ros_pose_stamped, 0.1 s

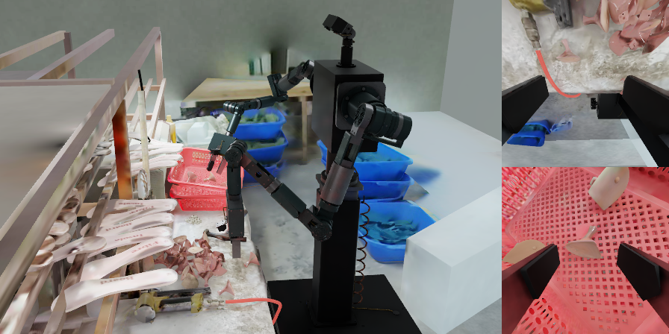R 456 -328 105, 42 35 -84, 57 -82 -6, 63. L 421 416 134, -1 1 -100, -1 -100 -1, 80. Camera 516 1775 882, -10 -93 -34, -99 10 0
right_pose: {position: {x: 0.4556, y: -0.3281, z: 0.1048}, orientation: {x: -0.917, y: -0.277, z: -0.263, w: 0.112}}
right_gripper: {position: 0.0634}
left_pose: {position: {x: 0.4211, y: 0.4161, z: 0.1344}, orientation: {x: -1.000, y: 0.006, z: 0.005, w: 0.003}}
left_gripper: {position: 0.0800}

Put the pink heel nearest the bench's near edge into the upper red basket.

right_pose: {position: {x: 0.4519, y: -0.3335, z: 0.1180}, orientation: {x: -0.917, y: -0.278, z: -0.263, w: 0.112}}
right_gripper: {position: 0.0643}
left_pose: {position: {x: 0.4214, y: 0.4161, z: 0.1345}, orientation: {x: -1.000, y: 0.006, z: 0.005, w: 0.003}}
